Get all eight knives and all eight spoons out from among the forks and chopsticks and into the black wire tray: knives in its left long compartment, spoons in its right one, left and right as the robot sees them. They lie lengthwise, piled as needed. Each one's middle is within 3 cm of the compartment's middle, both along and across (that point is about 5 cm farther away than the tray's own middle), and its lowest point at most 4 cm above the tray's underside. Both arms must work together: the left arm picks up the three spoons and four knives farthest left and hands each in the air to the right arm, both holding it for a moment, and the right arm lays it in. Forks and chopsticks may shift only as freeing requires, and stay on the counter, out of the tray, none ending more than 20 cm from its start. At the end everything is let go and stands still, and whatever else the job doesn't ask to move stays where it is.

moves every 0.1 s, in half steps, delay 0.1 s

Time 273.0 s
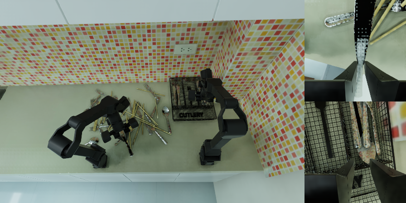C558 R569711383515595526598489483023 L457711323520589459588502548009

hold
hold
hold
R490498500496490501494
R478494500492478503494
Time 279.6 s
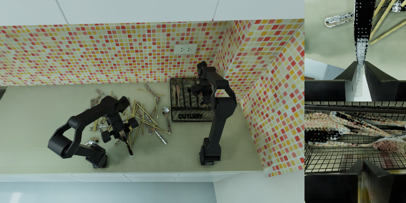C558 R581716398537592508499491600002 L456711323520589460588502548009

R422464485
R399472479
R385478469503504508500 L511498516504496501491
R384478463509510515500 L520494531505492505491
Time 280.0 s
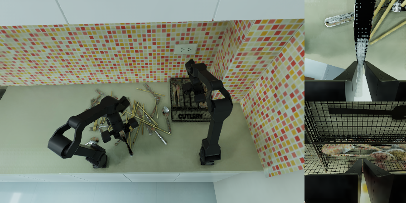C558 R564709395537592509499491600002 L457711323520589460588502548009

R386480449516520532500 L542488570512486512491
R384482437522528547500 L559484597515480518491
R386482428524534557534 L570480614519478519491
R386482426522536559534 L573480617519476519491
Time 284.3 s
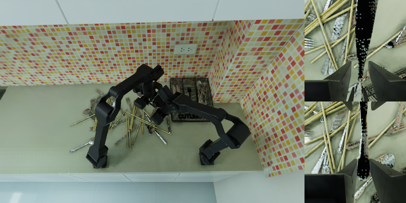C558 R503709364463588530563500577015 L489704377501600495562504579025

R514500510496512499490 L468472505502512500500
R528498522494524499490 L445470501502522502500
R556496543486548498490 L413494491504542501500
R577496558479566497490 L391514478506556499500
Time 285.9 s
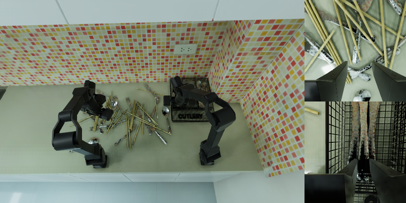C558 R531724385495596528600505501015 L418713360504600505592498461036

R500498500500500500510
R500498500500500500495
hold
hold
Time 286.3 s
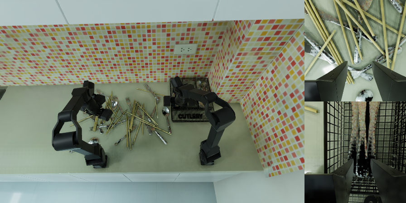C558 R531725385495596528600504501025 L417713360505600505591498459036

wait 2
R498488500
R498478500
R490454491
R481436483498498500500
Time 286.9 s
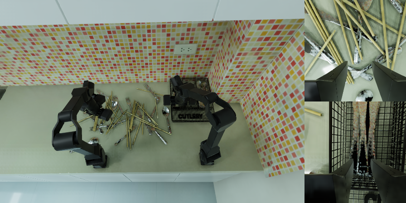C558 R531721385495596528600505501025 L417713360505600505591498459036

R460440456496490499500
R446454432493482497500
R432474412489476496500
R431484404489474494500
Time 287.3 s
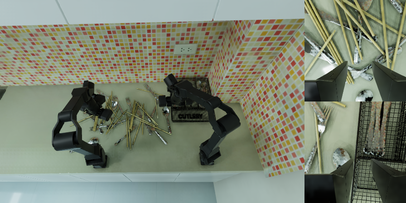C558 R522711375494597524599504510025 L417713360505600505591498459036

R430494400488474492511
R430498398489474494511
R430508398489474494505
R428512401489474494500
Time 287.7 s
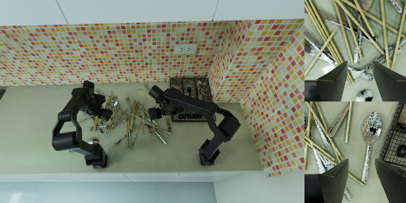C558 R508709356495599516596500528037 L417713360505600505591498459036

R433516406488476492500
R435518408488476492500
R454514435493484495500
R473508458495490497500
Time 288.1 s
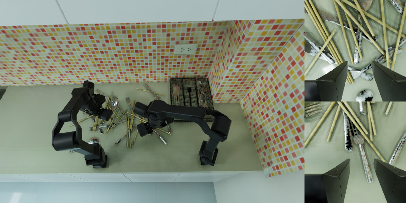C558 R495712337498600509590498544035 L417713360505600505591498459036

R489504484
R497504494
hold
hold
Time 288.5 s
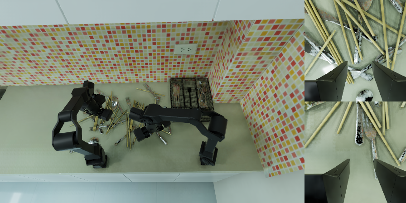C558 R493713334499600507589498546035 L417713360505600505591498459036

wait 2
L505504503500502500494
L508510509502502502494
L519522517504504499487
L524532522506506499487
L521538519504506499487
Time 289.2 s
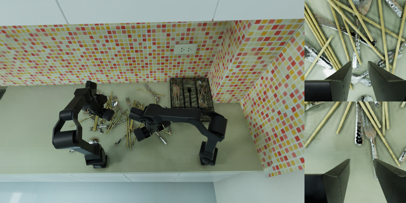C558 R493713334499600507589498546035 L419716362505600507590499457016

L514540512502504500496
L505538505500502500492
L502532500500500500506
L500520500500500500505
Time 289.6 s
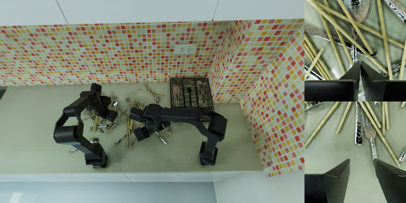C558 R493713334499600507589498546035 L422724364505600508589499455001

L500514498
R495508507498498498494 L494506503
R492516514496498499494 L489502504
R487532520491496497492 L490500504500500500519
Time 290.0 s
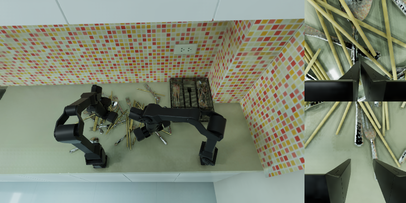C558 R493713334499600507589497546032 L422726364505600508590499456001

R484544525489496498500 L496500503500500500519
R489546518493496497500 L500500500500500500509
R493542509
R496534503 L500508500
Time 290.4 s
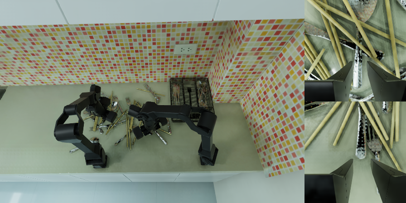C558 R490722338501600500587499549025 L420726365505600508590499456021

R498528502 L500514500
R500520500 L494510491500500500506
R502514500 L487504482500500500506
R495506509 L484502478
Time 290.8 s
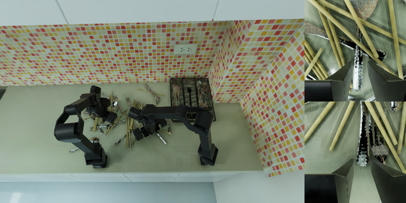C558 R490727338501600500587499549024 L420728365505600508590499456023

R491502518 L484500478
R494502511 L492500487
R500506498 L501500496
R503508493 L504504499
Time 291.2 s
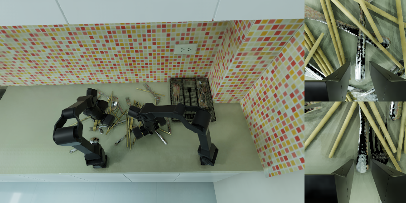C558 R489728341501600501587499549024 L417728361505600508590499456027

R502504498 L502506500
R502504498 L500504500
R502504498
R502504498
R502504498
R502504498
R502504498
R502504498
R502504498
R502504498
R502504498
R502504498
R502504498
R502504498
R502504498498500500494 L500502498500500500494
R502504498498500500494 L500504498500500500494
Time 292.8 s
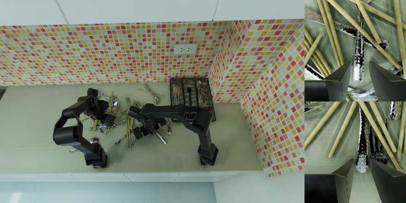C558 R489728340500600501587499549022 L418728361505599509590499455025

R502504498500500498488 L500502500500500500487
R504502497500500498489 L504502497498502498489
R504502499500500498490 L502504498498502500490
R504504499500500498491 L502496502502502500492
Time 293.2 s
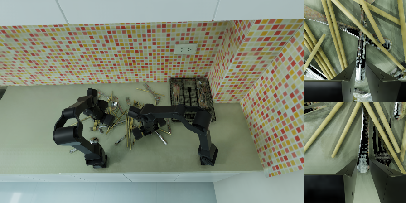C558 R488728340499600501587500549015 L417728361504599509590500456012

R502502500500500498494 L500496500500500500495
R502502500500500498494 L500498498500500498495
hold
hold
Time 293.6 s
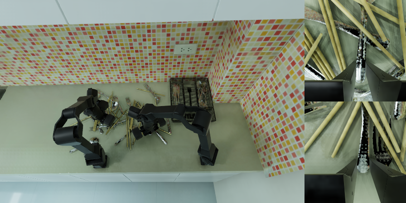C558 R488728340499600501587500549015 L417728361505600508590499455011

R504502499
R504502499
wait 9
R502500500 L500498500
R502496500 L500494500498500500490
R501484496493500495490 L497484492490500504490
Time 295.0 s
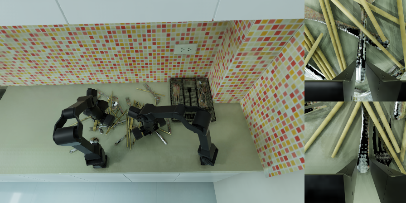C558 R488728340500600501587500549015 L417728361505600508589499455011

R497474494486500492490 L493478485485500507490
R496458490480500489490 L489472473479500510490
R498450486475500486490 L486472464476500512490
R501446480475500486490 L483470462472498515490
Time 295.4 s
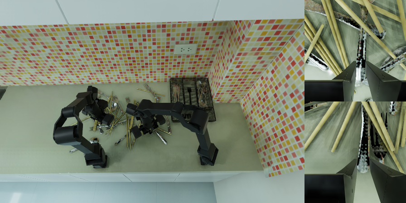C558 R489723339508599490588498548015 L416723357501600497589498455011

R504444475476500488490 L484470466472498515490
R514458461483500493490 L487470470472500513490
R521470448487500496490 L489472471472500513490
R531484432494498499490 L484476464478500512490
